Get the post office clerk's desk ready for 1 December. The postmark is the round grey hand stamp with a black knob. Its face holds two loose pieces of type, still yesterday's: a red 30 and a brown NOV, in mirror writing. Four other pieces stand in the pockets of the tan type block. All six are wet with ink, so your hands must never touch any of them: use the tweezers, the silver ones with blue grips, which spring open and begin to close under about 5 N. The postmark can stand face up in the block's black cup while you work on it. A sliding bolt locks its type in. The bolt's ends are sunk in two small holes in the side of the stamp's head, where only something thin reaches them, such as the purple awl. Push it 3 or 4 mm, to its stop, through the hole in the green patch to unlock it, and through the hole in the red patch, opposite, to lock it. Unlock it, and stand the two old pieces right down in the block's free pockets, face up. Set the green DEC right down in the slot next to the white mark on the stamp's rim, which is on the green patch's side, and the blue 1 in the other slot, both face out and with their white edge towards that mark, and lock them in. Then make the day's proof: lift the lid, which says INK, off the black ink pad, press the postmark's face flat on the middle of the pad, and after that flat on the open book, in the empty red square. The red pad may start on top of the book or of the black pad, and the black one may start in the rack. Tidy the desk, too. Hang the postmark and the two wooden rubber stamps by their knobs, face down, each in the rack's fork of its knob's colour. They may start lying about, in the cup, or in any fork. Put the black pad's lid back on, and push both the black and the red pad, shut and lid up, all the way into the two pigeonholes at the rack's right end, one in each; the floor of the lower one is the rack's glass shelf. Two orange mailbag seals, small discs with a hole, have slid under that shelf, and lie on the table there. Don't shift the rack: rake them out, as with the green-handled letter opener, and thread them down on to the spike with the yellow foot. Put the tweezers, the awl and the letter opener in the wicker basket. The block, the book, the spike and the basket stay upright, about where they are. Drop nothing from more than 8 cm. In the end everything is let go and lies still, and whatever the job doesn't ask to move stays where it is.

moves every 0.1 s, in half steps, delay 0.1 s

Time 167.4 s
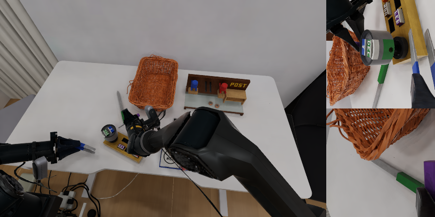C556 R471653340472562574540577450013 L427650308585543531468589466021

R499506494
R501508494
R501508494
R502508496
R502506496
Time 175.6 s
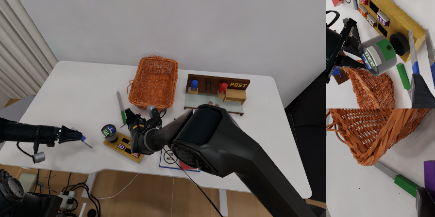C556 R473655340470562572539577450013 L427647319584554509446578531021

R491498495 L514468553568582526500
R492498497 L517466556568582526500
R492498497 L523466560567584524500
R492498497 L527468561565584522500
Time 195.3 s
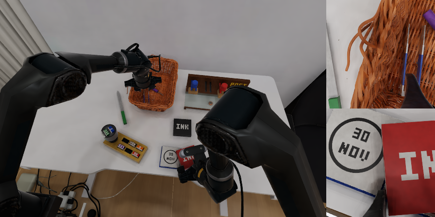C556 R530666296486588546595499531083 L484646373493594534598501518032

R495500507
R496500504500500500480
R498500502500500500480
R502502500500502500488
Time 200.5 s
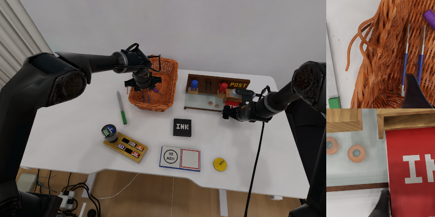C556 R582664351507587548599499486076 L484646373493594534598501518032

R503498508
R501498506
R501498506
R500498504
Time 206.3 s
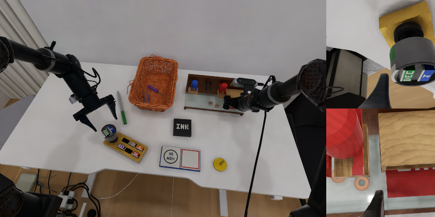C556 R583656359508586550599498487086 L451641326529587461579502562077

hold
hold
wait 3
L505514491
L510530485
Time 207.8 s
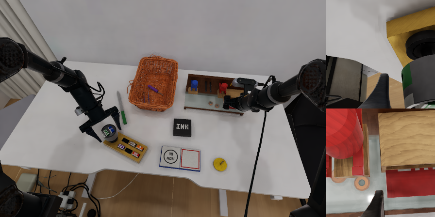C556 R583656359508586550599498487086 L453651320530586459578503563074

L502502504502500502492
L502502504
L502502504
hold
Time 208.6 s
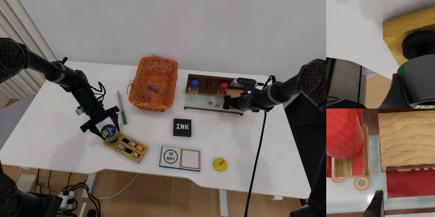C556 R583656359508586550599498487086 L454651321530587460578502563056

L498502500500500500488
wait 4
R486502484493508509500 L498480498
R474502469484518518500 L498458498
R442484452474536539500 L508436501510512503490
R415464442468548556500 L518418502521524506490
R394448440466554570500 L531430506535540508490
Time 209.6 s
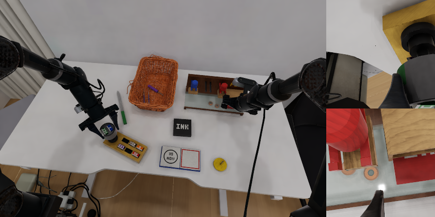C556 R577653354500592540595512471086 L454645321526589462581502558056

R386440441465556577500 L542446513547548507490
R388442441461554579462 L554460518559560505490
R390446441459552581462 L561466519565568504490
R396450440455548582476 L569466524571576502490
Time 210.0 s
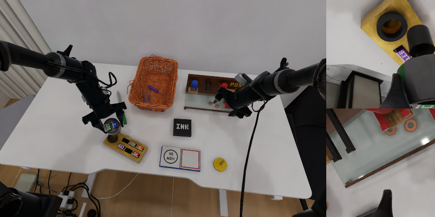C556 R559643345471592527569539439053 L462639321513598482595493529056

R401450443453546582495 L576464527572580499490
R409454442451542580500 L582466527574582495490
R415454442449540579500 L588468526573584491490
R434464453459530563500 L596472525569584488490
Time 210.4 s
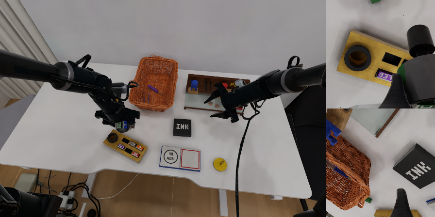C556 R545636339442580518536545418048 L471637323511599510599490486056

R451476461467522548500 L603476522567586484490
R473492473479512527500 L616476525566586476490
R488500481486506514500 L624478524563588470490
R496504484491502507500 L634478528560588463490
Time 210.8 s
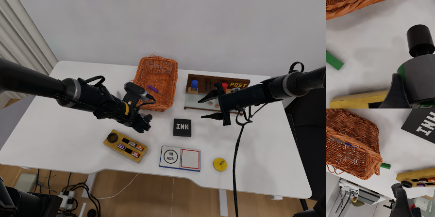C556 R537631335427567515517539409048 L486637325529590533580496440056

R498506486493502505500 L641472534557586457490
R499506488493502505500 L645478531550584448490
R499508488495502505500 L647480533546584442490
R499506488494500503500 L620480526536568447490
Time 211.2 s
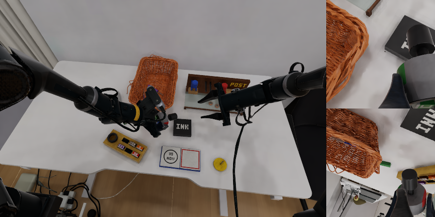C556 R537631334426565515515538409048 L508640329568567530537504407056

R499504492 L591478517527550457490
R500502496 L554474512517528472490
L533470508512514480490
L521466510509506487490
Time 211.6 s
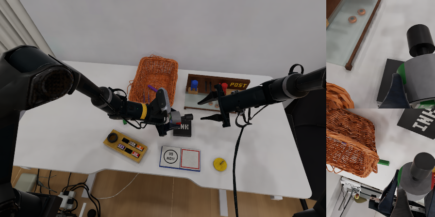C556 R537632334425565514515536408048 L517642331581555520518508402056

L518466512507502489490
L516466512507502489490
L516468512507500489490
L513472511505500491490
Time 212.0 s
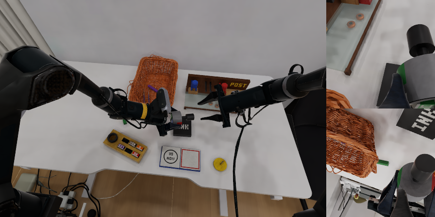C556 R537632333425565514515536408048 L518641331583552519517509402056

L509478509504500496490
L505484507
L502488504
L500496500
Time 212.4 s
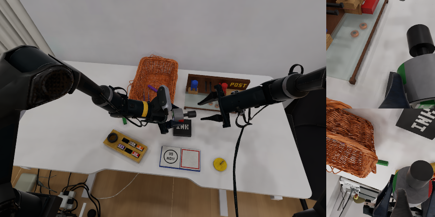C556 R537632333425565513515536408048 L519639332584550520517511402056

hold
hold
hold
R483518506500502502500
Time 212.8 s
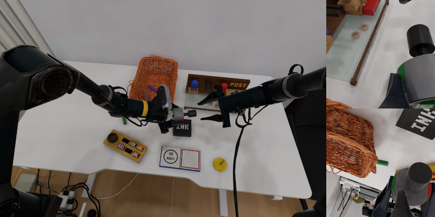C556 R537632333425565513515536408048 L519638332584550520517511402056

R465536512501504506500
R455544515500504504500
R450542518
R468524518
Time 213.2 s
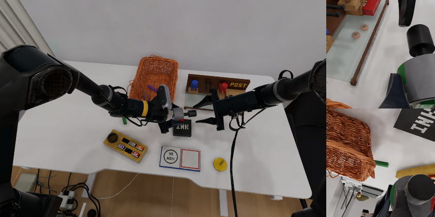C556 R532638333424563513512534407048 L519638332585550520517510402056

R484508518508500499500
R494500517508500499484
R498498516508500497484
R500498514506502497492
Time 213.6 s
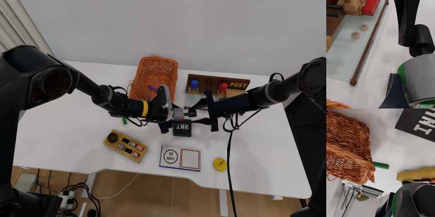C556 R529640334423563513512534407037 L519638332585550520517510402056

R499500510
R499500508
R497498506
R498498504502500500480
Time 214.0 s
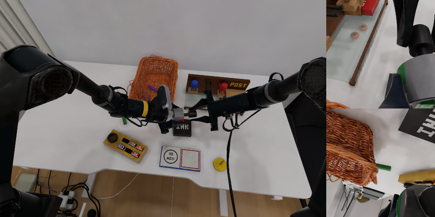C556 R529640335424564514512535407033 L519638332585550520517510402056

R498496504502500500480
R500498502500500500488
R500498502500500500488
R500498502500500500488
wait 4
L500500500500500500518
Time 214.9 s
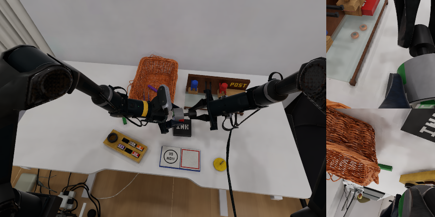C556 R529640335424563515512536407026 L519638332584550520516511402056

L500500500500500500518
L500502500500500500512
L500504498
L500504498
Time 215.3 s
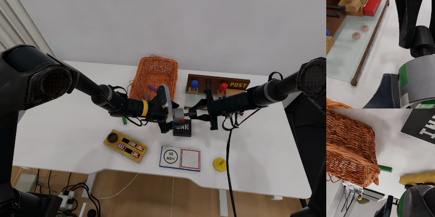C556 R529640336425564515512536408026 L519638332585550520517511402072

hold
L473488493
L446474486
R522498497498506502490 L413460464491490511500
R548498496498514502490 L395452446484482520500
R592496491494530501490 L401474431472462538500
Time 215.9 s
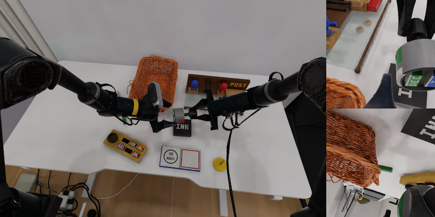C556 R532640336425564517510536407026 L508631329581553523523508403072

R625496485494540501490 L415502426462446551500
R641494485494546501490 L442536438454432558527
R647496487494548501490 L462556454453424560527
R641496485494548501490 L500566486456416554515
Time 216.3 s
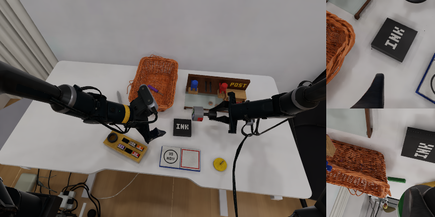C556 R551640334430565530490532406026 L498631320557576531547500412091

R635494486494546501490 L534562514463412547500
R601494486494534501490 L569572540468406534500
R571496488494526501490 L589578554469404528500
R533500488496512502490 L596584559474410517500
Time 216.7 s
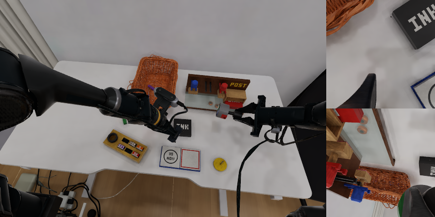C556 R572639334439566544468530410026 L507641324521592534584501445099

R511502489498506502490 L593586557477418511500
R501502490 L567572540482438504500
R497502490 L545554527488458503500
R497502492 L519532508492478503500
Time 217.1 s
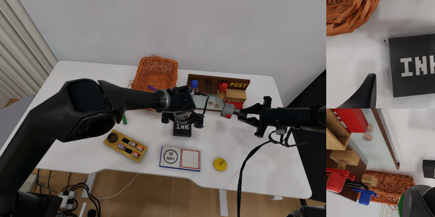C556 R575639333441566546464529411026 L525655335503596528599500489099

R497502492 L504516502496490504500
R497500494 L496508496
L494506497
L494506497
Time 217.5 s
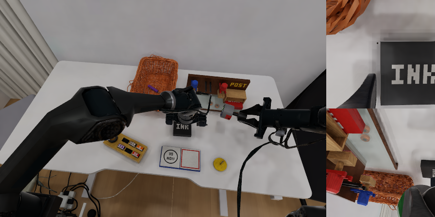C556 R575639332440566546464528411026 L526656336503596527600499493099

L494506497
L496504496
hold
hold
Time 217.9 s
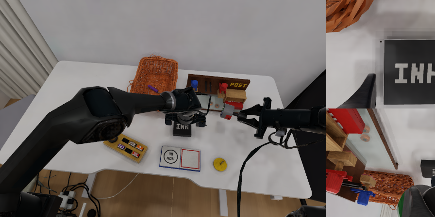C556 R575639332440566546464529411026 L525657335501596526600501494099

hold
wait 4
L500520502
L500540504
L499550506
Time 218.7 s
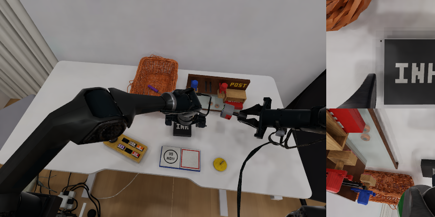C556 R575639332440566546464529411026 L525659335499596526600502493099

L501550510
L503530512
L505512511
L505500511502500496484
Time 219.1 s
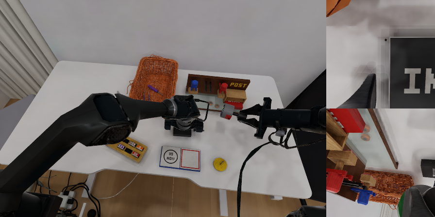C556 R575639332440566546464529411026 L524666334498597526600504493099

L505496511502500496484
L503498510502500496492
L501500508
L501500506
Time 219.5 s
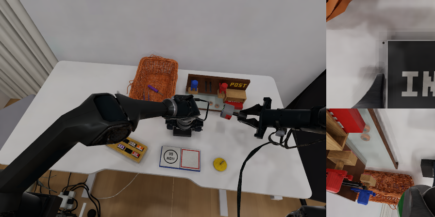C556 R575639332440566546464529411026 L525666335500596526600502493084

hold
L498500500498500500479
L498500498498500500479
L498500498498500500488
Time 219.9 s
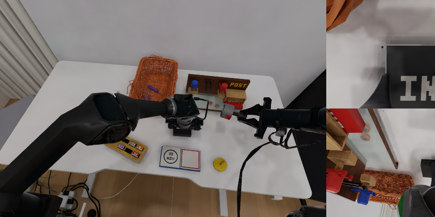C556 R575639332440566546464529411026 L525665336500596527600501493075

L500500498500500500488
L500500498500500500488
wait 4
L498486498
L498472496
R486500500502488486490 L480442484500498500490
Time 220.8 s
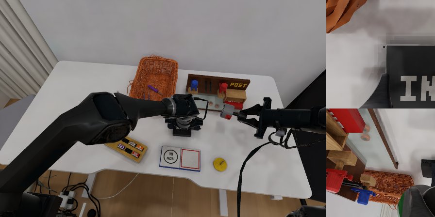C556 R575639332440566546464529411026 L524665336500596526600502493075

R472500501507476471490 L461416474
R450504502512456448490 L426416450500496500490
R438506501514442434490 L401430433502494498490
R434508502519434425490 L382442423504492498490
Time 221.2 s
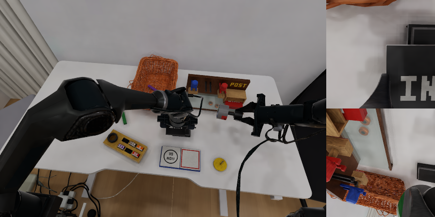C556 R568638333447575539487539409026 L512652328498597525600503495075

R434508502523430423490 L372446421504490498490
R438510503527430424490 L369442429504490496490
R442512505529430424490 L366440437504488496490
R444510507533430426490 L366436472505484495490
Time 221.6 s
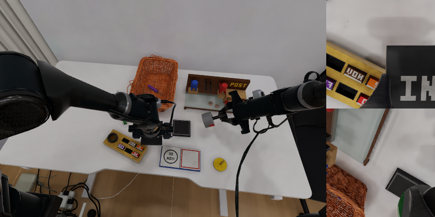C556 R555639333465588532540545420026 L488643314496597525600503501075

R443508511538428427490 L364434504506478497490
R440500517544428430490 L418448576506478497490
R436494522549428434490 L473464630506478497490
R431488528553430435490 L527482660504484498490
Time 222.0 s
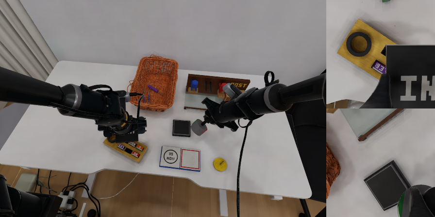C556 R545640332480591536578537449026 L473635320495596527599501513075

R425484531557430439490 L556496665502486500490
R419482532562430442490 L571508655500490502490
R415480532564430446490 L574512648500490502490
R433502530554446459490 L560512614500492502490
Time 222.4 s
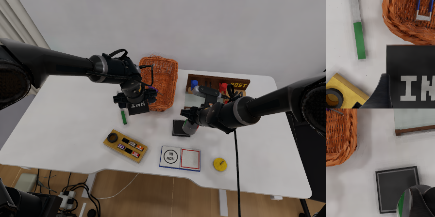C556 R530639335489582557599513499026 L484635350494596529598499522075

R451522526543462471490 L544510583
R474532521528480485490 L521506544
R486532518519490494490 L508502519
R490514517516496500490 L499500506
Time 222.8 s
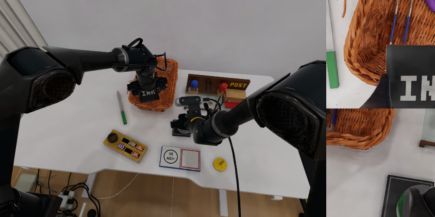C556 R525646336489575565599500517026 L490637360494596528597499524075

R490498519514498500490 L498498504
R490486519514498500490 L501498506
R490484519512498501490 L501498506
R490484519512498501490 L500498504
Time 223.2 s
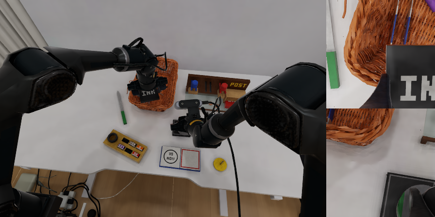C556 R525647336489575565599500517026 L490637360493596528597500524075

R490484519512498501490
R490486517512498501490
R491488513508498501490
R493492509
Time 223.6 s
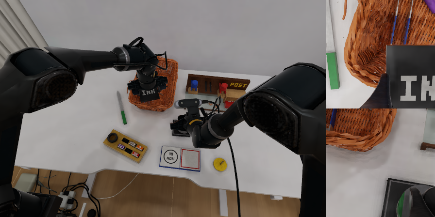C556 R524646337489572568599499517026 L490636361493596528597500524075

R496496504
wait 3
R498506500498500500490
R496512500496500500490
R494516501
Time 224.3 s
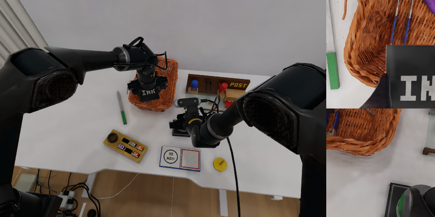C556 R523645338488571569598499518026 L490636361493596528597500524075

R496520498492500499490
R498518496492500499490
R499518494494500501490
R505518491
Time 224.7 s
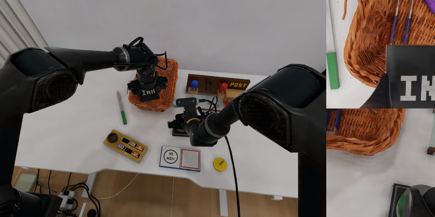C556 R522647339488572568598499518026 L490636361493596528597500524075

R507520489
R507516489
R509516489
R511514487
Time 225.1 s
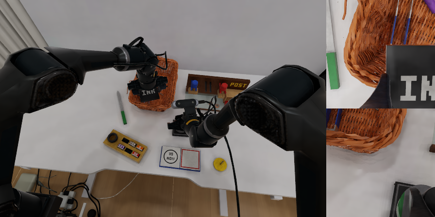C556 R522649339487572568598500518026 L490636361493596528597500524075

R511514487
R510514485494502497490
R510514485494502497490
R510514485494502497490
R508514485494502499490
R509514487494500499490
